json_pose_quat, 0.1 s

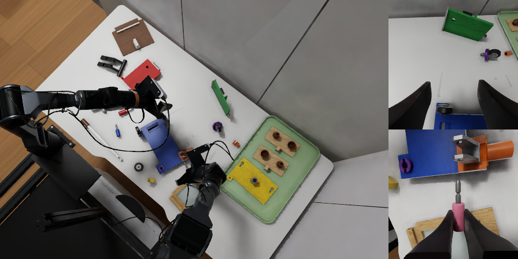R 254 -173 55, -16 33 -93, 87 -39 -29, 13. L 386 56 177, 58 -38 -72, -25 -93 28, 57. Camera 204 -239 1191, 16 14 -98, 64 -77 0
{"right": {"position": [0.254, -0.173, 0.055], "rotation": [0.188, -0.832, -0.521, -0.019], "gripper": 0.013}, "left": {"position": [0.386, 0.056, 0.177], "rotation": [0.177, 0.926, -0.075, 0.326], "gripper": 0.057}}

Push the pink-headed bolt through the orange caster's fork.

{"right": {"position": [0.258, -0.171, 0.057], "rotation": [0.187, -0.830, -0.524, -0.024], "gripper": 0.000}, "left": {"position": [0.395, 0.056, 0.190], "rotation": [0.158, 0.896, -0.155, 0.386], "gripper": 0.058}}
